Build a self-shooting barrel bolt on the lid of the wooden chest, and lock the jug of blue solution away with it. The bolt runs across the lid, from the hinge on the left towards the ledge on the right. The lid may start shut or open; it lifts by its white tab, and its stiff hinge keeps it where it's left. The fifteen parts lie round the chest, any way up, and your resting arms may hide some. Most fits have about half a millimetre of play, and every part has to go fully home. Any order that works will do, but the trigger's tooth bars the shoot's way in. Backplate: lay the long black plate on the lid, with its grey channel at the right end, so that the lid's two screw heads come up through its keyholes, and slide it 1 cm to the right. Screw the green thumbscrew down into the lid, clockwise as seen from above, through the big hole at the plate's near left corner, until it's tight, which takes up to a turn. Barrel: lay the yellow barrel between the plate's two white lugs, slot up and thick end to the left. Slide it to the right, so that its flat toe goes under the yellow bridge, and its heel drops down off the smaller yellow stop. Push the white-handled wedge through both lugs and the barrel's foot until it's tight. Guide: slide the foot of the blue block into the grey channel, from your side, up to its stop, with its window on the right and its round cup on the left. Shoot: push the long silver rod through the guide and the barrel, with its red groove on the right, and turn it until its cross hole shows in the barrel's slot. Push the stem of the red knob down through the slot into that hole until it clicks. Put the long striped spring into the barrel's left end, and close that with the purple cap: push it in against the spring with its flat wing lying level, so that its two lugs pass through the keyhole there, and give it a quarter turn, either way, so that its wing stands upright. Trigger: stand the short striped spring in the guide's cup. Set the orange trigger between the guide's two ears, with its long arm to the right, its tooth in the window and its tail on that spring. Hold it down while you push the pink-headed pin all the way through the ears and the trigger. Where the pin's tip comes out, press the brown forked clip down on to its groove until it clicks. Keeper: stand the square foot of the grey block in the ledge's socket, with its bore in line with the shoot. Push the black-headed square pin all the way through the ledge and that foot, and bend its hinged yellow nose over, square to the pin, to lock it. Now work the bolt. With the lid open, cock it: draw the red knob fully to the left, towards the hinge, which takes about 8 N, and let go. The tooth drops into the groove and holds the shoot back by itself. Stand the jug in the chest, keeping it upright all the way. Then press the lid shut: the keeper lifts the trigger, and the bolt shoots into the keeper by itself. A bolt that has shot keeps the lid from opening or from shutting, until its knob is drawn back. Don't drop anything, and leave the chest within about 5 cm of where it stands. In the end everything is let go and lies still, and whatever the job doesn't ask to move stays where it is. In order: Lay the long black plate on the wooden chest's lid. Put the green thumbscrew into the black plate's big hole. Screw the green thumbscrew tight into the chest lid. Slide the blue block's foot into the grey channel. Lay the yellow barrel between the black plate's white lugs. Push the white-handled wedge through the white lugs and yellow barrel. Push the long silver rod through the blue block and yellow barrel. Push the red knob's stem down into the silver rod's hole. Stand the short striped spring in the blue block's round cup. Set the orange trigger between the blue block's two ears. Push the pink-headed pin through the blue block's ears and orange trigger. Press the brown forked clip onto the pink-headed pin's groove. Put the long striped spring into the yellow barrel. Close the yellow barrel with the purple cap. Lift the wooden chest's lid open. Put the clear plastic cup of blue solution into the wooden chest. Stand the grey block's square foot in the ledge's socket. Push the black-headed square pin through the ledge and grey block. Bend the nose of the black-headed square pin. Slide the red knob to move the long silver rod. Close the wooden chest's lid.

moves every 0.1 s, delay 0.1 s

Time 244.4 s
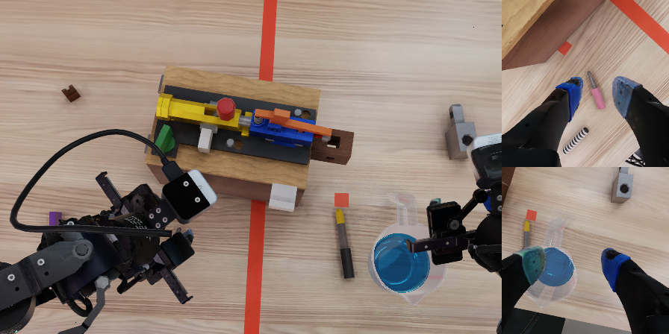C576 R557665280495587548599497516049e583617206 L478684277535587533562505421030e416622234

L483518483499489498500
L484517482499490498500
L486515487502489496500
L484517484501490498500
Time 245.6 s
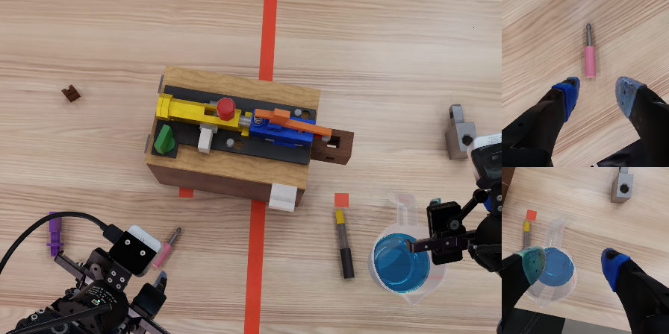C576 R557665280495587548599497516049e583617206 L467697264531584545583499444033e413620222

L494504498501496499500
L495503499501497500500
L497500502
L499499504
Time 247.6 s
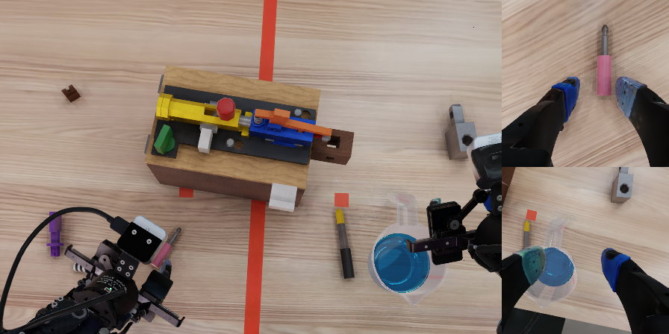C576 R557665280495587548599497516049e583617206 L468707269529583547585500448033e418628223

L503500500501501499467
L502500499501501499467
L502501498500501500481
L501501498499501500489
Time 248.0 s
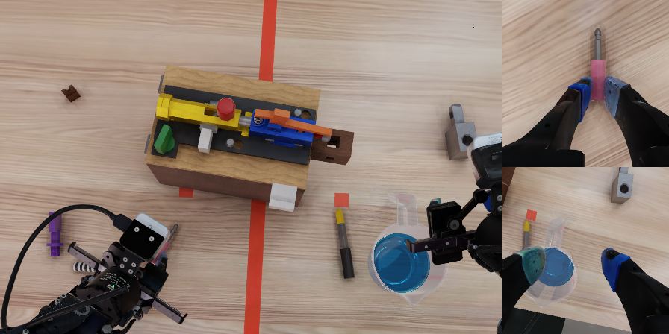C576 R557665280495587548599497516049e583617206 L468706269530583548585500447011e419628223

L501501499500501500489
L501500499500500500489
L500493500
L500485499
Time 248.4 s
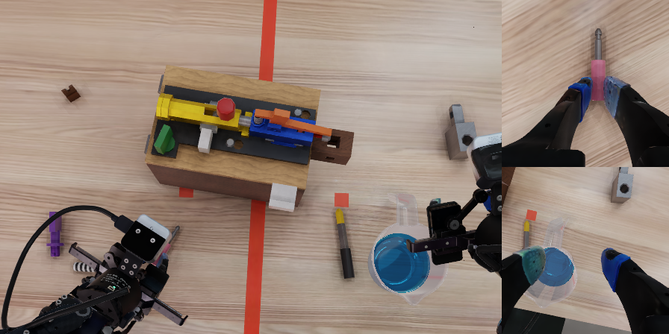C576 R557665280495587548599497516049e583617206 L469706269530583547585500447011e418627223

L498480500
L496480501
L496488502
L497496502
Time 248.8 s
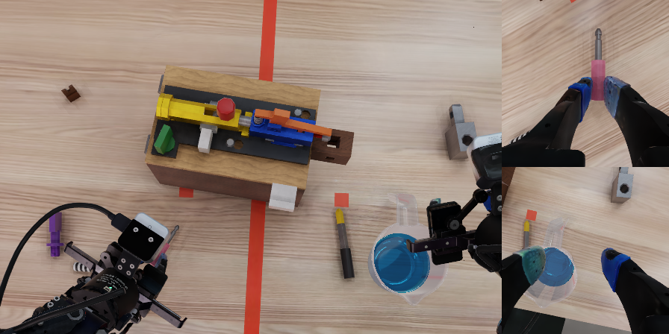C576 R557665280495587548599497516049e583617206 L469699269531583547584500446011e416625223

L497499501
L498499501
L498499502
L498499502
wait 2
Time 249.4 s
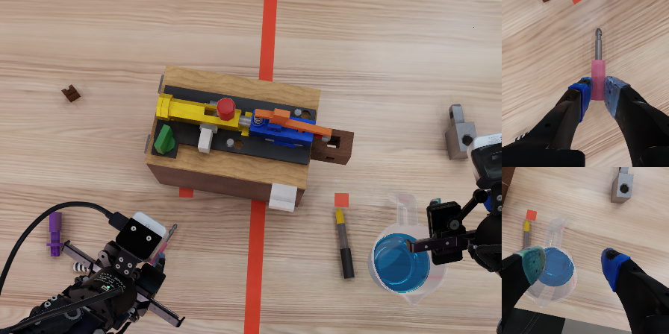C576 R557665280495587548599497516049e583617207 L468699269530583547584500446011e415624223

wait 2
R488497506500492501500 L510491501498497493490
R476495511500485501500 L519483503496495486490
R471492516500483501500 L523478506496494483490
R469491518501483501500 L522478506496494483490
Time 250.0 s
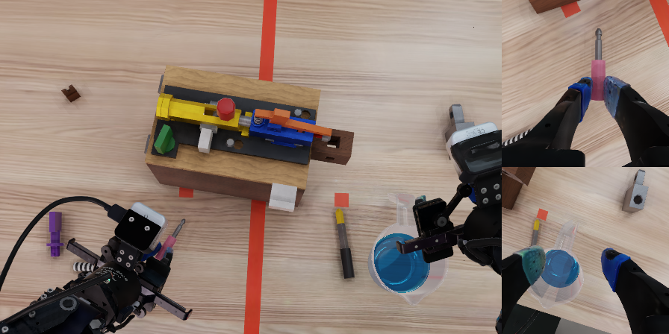C576 R549664282486588545594498533049e582619212 L474694271539580545587484453011e415624223

R469489520502483502485 L522479505496494483490
R468490519501482502485 L521480505495494484490
R468490518500483502480 L521479504495495483490
R466490518501483502487 L522478504496495482490
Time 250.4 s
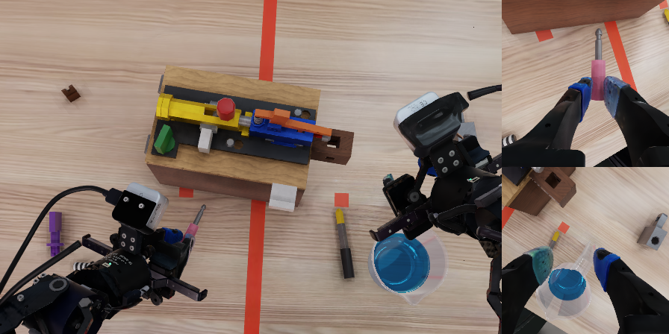C576 R538661289475588539583499555029e578624223 L483685273554572544584461462011e415624223

R466489518501482502482 L521479504496494483490
R466490516500482502488e489497534 L522479505496494483490
R466489517501483501482e489493535 L522479509496494483490
R468489517501482500487 L521480513496494483490e515518490
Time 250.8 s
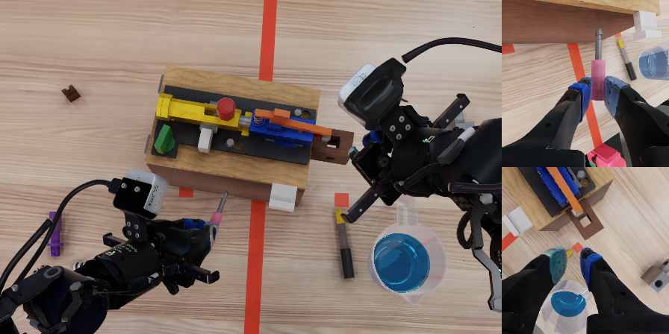C576 R526658295465588531567500574002e573625235 L490677275565561545575440472011e417627222

R466488516501482501500 L521482516496494483490e521522490
R467489514500483501500 L521487514495493483490
R477492509500489501500e491488522 L515494507495496489490
R481493508501491501500e495485519 L512494509497497491490
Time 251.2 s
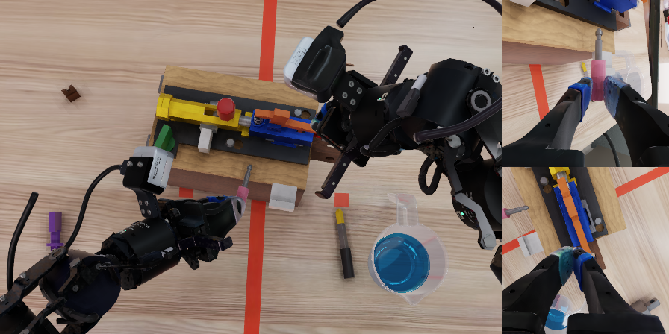C576 R514655300458588522548501587000e567623246 L498671281573550547563425481011e423633219

R486495509501491499500 L511493512498497491490e521516493
R486494509500492499500 L511491513498496492490e524517492
R484495506500493501500 L511493509498496492490
R490497503500496501500e499488510 L508499501498499495490
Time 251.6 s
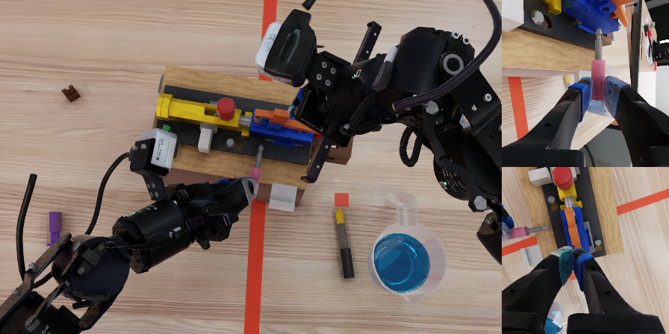C576 R509653303457588518539500592000e565619251 L502667285576543549556418486011e429637218

R494500501500497500500e503487507 L504500504499499497490
R499501503 L504498506e518510494
R500502504501499499500 L505498507499499497490e522512493
R497503503500498500500 L506497507499498496490
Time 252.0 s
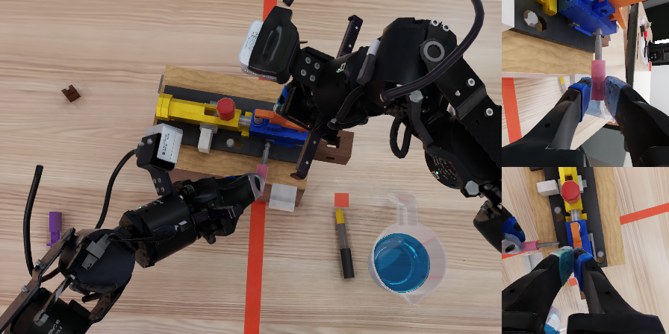C576 R507654304456588517536501593000e564616254 L503666288577541549553416487012e433640218

R495503502500497500500e499493505 L506500504498499497490
R494502501e500492505 L504499505e516507497
R498500501 L502498504e514506496
L502498503
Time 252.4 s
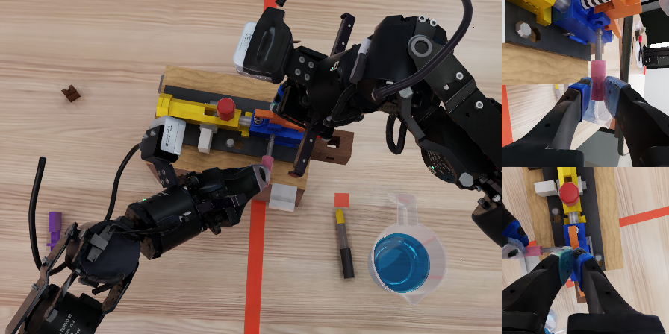C576 R506655304456588516533500594000e564615255 L504666290577540550551415489012e438642217

L502502498
L502502499
L501502499
hold
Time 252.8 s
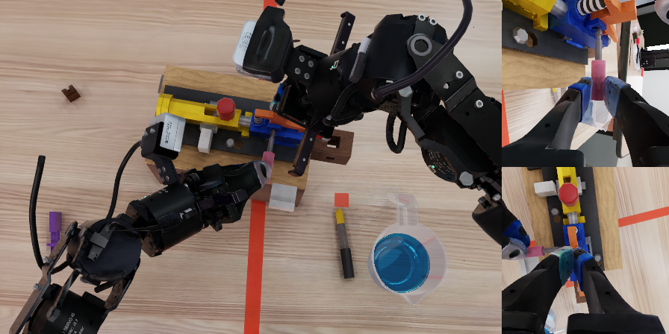C576 R506655304456588516533500594000e564614255 L504666289577540549551415489012e439642217

hold
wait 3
R502503499
R503505498
R504507497
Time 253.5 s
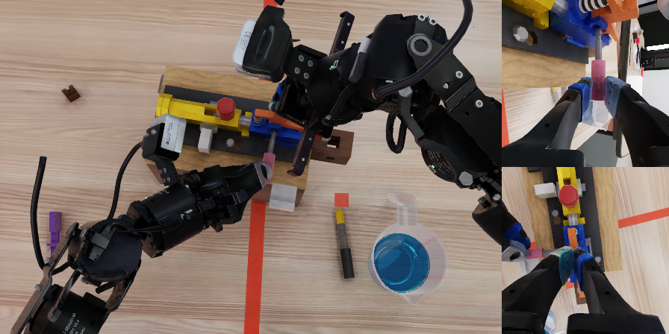C576 R506655305455588516534500594000e564614255 L504666289577540549551415489012e439642216

R503508497
R501508498
R499507498
R498507498e500497502
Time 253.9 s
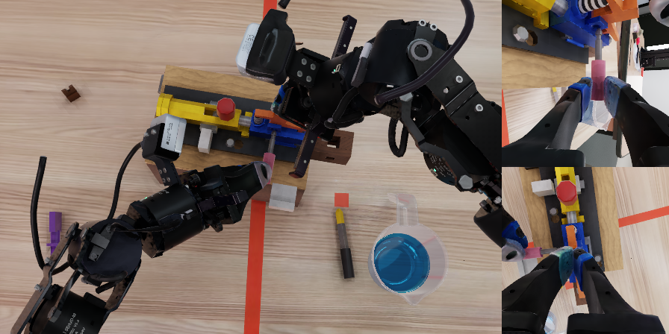C576 R506656305455588517534500594000e565615254 L504666289577540549551415489012e439642216

R499505497e501497502
R502504498
R503503499
R502504498
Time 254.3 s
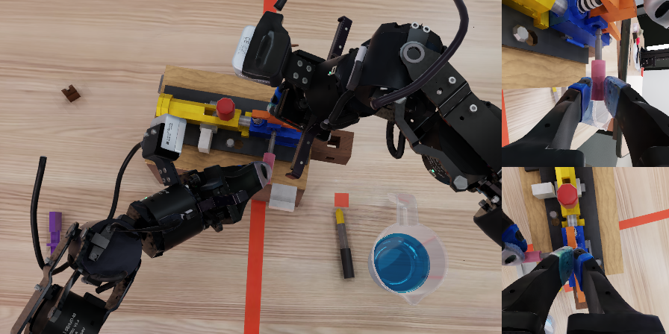C576 R505657305454587517533499594000e565614255 L504666289577540549551415489012e439642216

R502504498
R502504498
R502503498
R502503498
R502503498
R502503499
R501502499
R501502499
R501502499
R501502499
R501502499 L500500499499500498490
R501502499 L499502498
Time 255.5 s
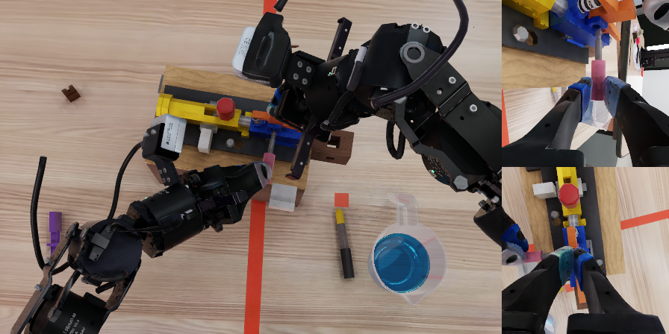C576 R505657304454587516533500594000e565614255 L504666289578539549550414489012e439642216

R501502499 L499502498
R501502499 Le507502496
R501502499 Le507502497
R501502499
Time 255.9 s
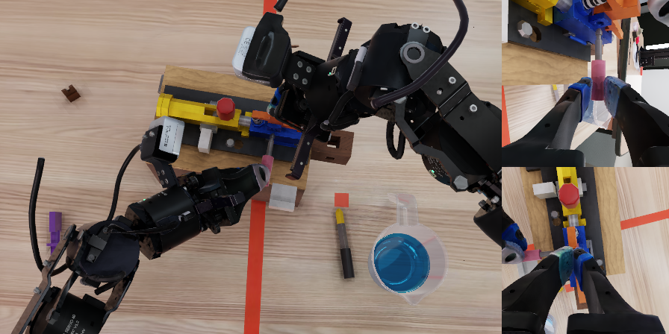C576 R505657304454587516533500594000e565614255 L504667289578539549550414490012e440643215

R501502499
R501502499
R501502499
R501502499
R501502499 L499499502500499499490
R501502499 L498498504500499498490
R501502499 L499498504
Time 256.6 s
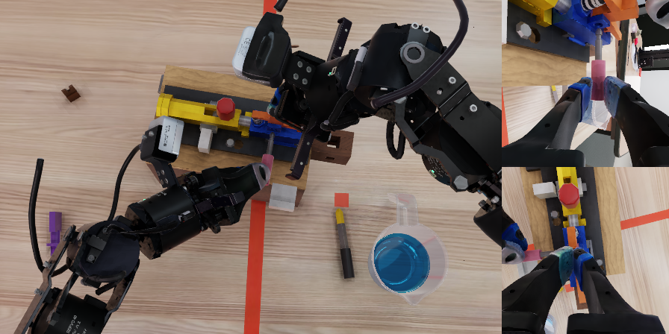C576 R505657304454587516533500594000e565614255 L504666289578538549549413490012e442643215

R501502499 L500498504e514504498
R501502499 L502498504e517505497
R501502499 L503498505
R501502499 L502500503
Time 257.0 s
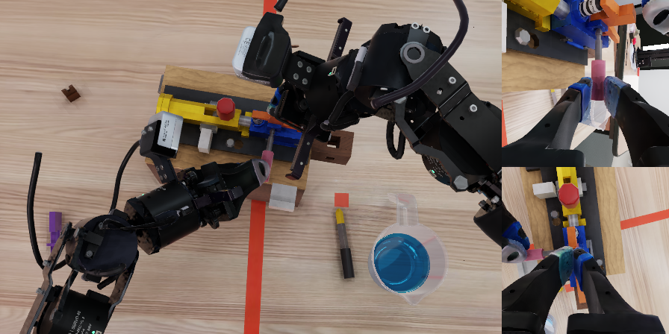C576 R505657304454587516533500594000e565614255 L504666290579538549548413491012e444644215

R501502499 L500500504
R501502499 L500499505
R501502499 L501498505e510503501
R501502499 L501497506e511503502
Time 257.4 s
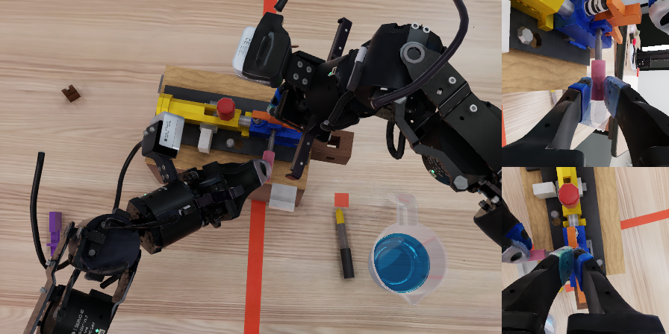C576 R505657304454587516533500594000e565614255 L504667290578539548549413491012e446644215

R501502499 L501497506
L500498505
R501502499 L499499505
R501502499 L500499505
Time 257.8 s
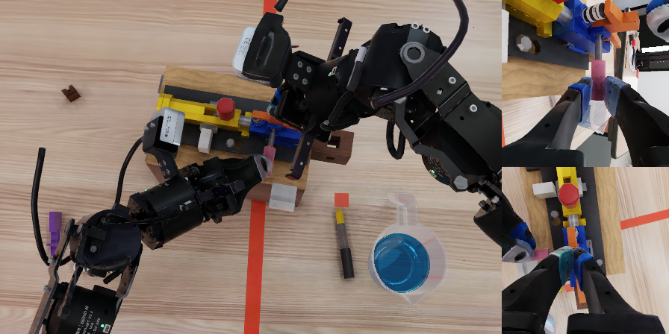C576 R505657304454587516533500594000e565614255 L505667291579538549548413491012e448645215

L501498505
L502497504
L502496504
L502497505
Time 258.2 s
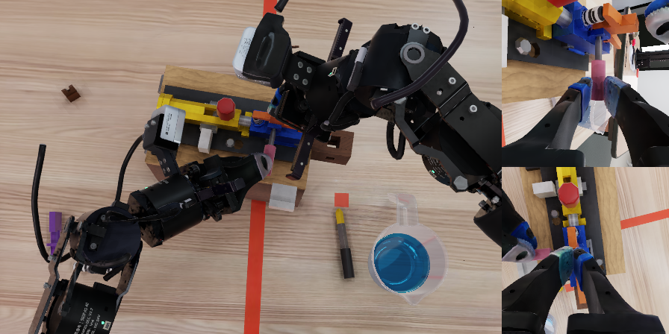C576 R505657304454588516533500594000e565614255 L505667292579538548548413491012e448645216

L501499505
L501498506
L501499506
L501499506
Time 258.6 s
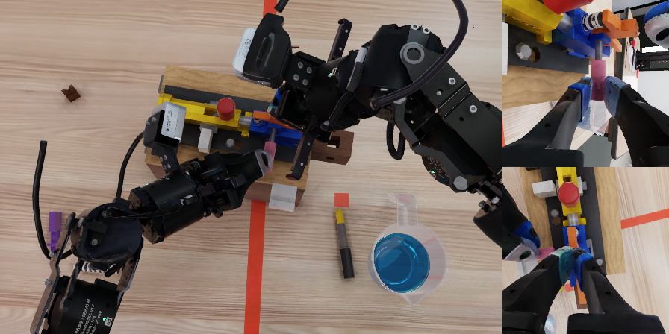C576 R505657304455588516533500594000e565614255 L505667293579538548548413491012e448645217

L502498506
L502498506
L502498506
L502498506
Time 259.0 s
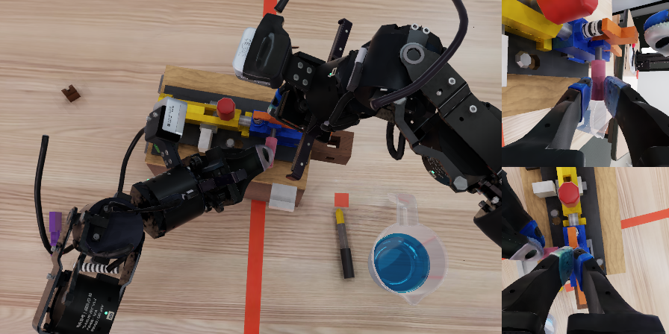C576 R505657304455588516533500594000e565614255 L505667294579538549548413491012e449645218

L502498506
L502498506
L501498506
L501497506
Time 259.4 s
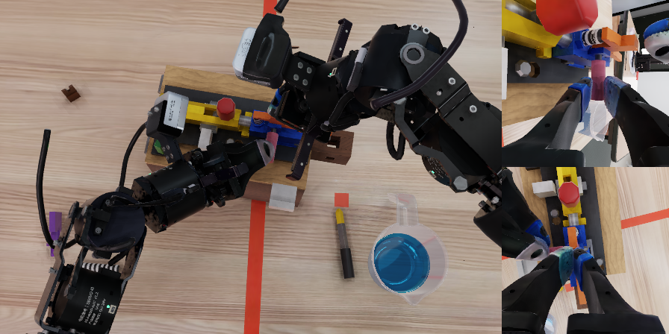C576 R505657304455588516533500594000e565614255 L505667296579538549548413491012e449645219

L500497506
L500497505
L500497505
L500497504
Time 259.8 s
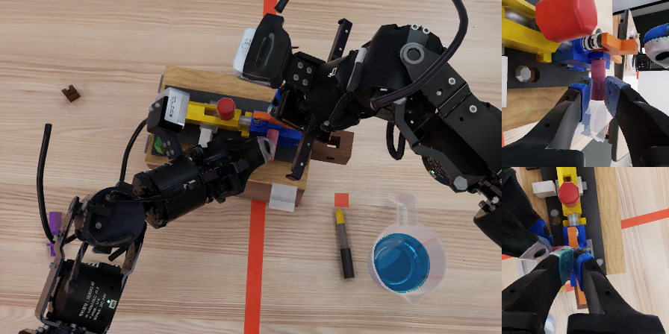C576 R505657304455588516533500594000e565614255 L505667296579538548548413491012e449645220

L500497504
L500498503
L500498503
L500498503
L500498503
L500498502
L500498502
L500498502
L500499501
R504492499499503500500 L500500499
R507484498500505501500 L500502497499501500490
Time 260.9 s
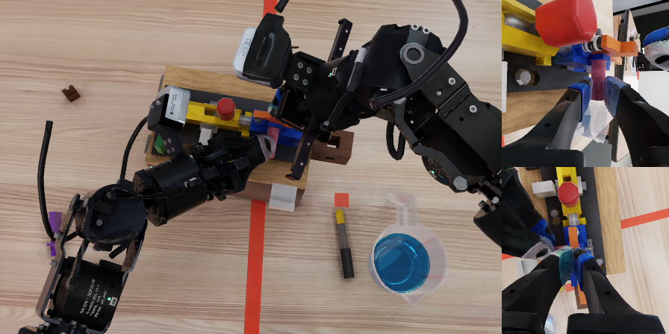C576 R506657303455588515535502594000e566614254 L506667297579539548548413491012e449645221

R516487497502511501500 L500503497499501500514
R519491497503516502500 L499503497499501501508
R524497493503517502500 L491498491499501500505
R526499492503517503500 L482494484
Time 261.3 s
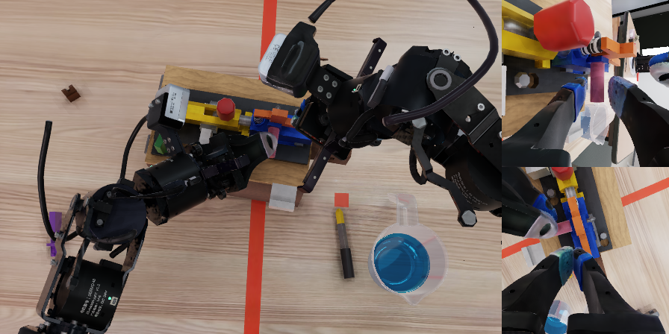C576 R514657299461589523552501585000e572614248 L505665298579537550547413490020e448645220

R529501491503517503514 L478498482500504503500
R531501492503518502510 L481503482501507505500e492498488
R531500491503518501517 L486506486505511507500e494498496
R530499490503518502510 L488508491507512509500
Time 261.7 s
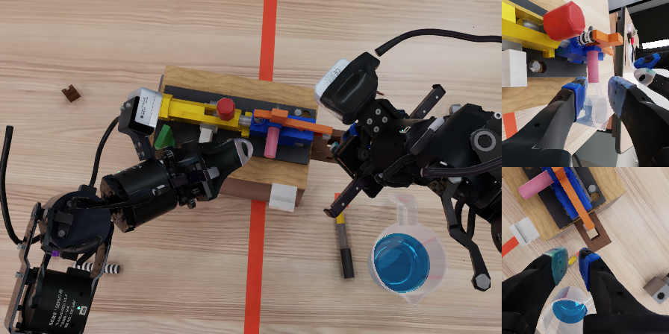C576 R527661293468589532572501569014e580613237 L498661294581536546549415480020e444644218

R531499490504517501517 L489510492507514511500
R532500490503518500513 L487509493508514511500
R531500490503518501518 L486509493508514512500
R531499490503517501512 L486510492508514513500
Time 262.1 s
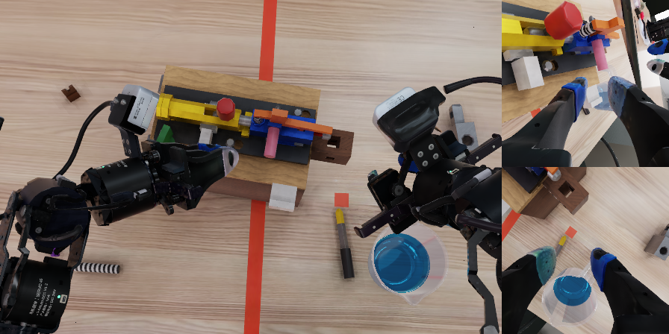C576 R539663287477589541587500549037e586608227 L494663292583541537554426460020e440643221

R532500489503517499512 L486510493508513513500e490496506
R531501490503518499507 L485510493507513513500e491496505
R530500490503518499500 L485509494508512513500
R530499490503517499500 L485507495509512513500
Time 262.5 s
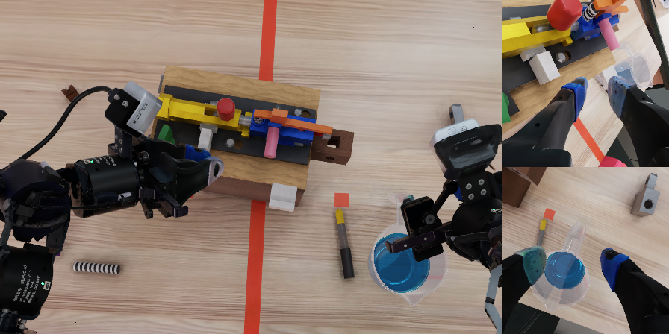C576 R551666281489589544596498528048e589602219 L490665291583548529555440442020e436641223

R517496496503510500500 L486508494508512514500
R506495503503503500500 L487509494508511515500
R498493508504500501500 L487508494508511514500e481488504
R497492509504500501500 L489507494508512513500e479487505
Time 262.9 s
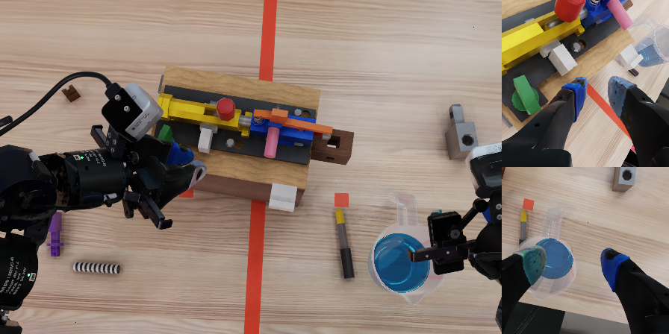C576 R557667277495589545599497516048e590598216 L485667290578558524553460425020e432638225

R497492509504500501500 L486508493509512515500
R497492509504500501500 L487508494509511515500
R497494507503500501500 L488510492509511514504
R498496505 L489511491508511514500e482485501
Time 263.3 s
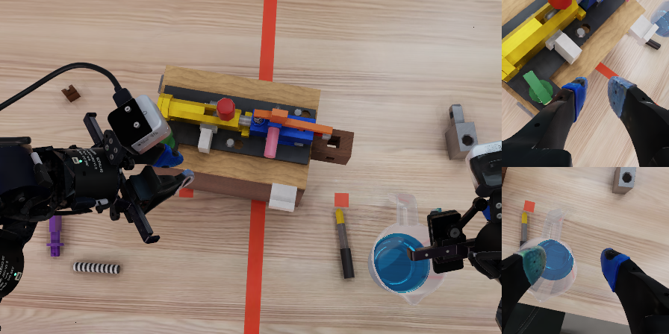C576 R557666278495589546599497516048e590598216 L481668289570567523545482413021e426635227

R499497504 L488511490508510514500e479482501
R499498502 L484511492509511515500
L484510494510511514500
L486511493509511514500
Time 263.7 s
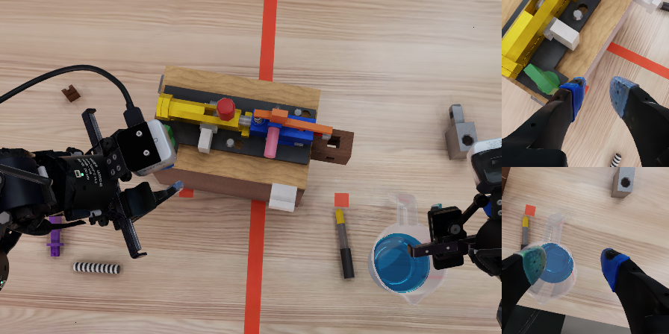C576 R557666279495588547599497516048e590598216 L478670288562574525533504406023e421630227

L485512492509510514505e484483500
L483512492509511514505e484482500
L480510495509511514500
L480510496509511514500
